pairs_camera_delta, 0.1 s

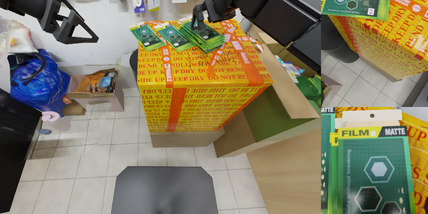R 166 -320 495, -28 -4 96, 88 -41 24, 99. L -198 -208 345, 54 2 84, 59 71 -39, 99. Base. Camera 327, 0 -50 -87

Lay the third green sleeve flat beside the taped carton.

R: position x=+1 y=+3 z=+5 rotation rx=-0.3 ry=-0.1 rz=+0.0 grip=+1 | L: position x=+0 y=+0 z=+0 rotation rx=+0.1 ry=+0.0 rz=+0.0
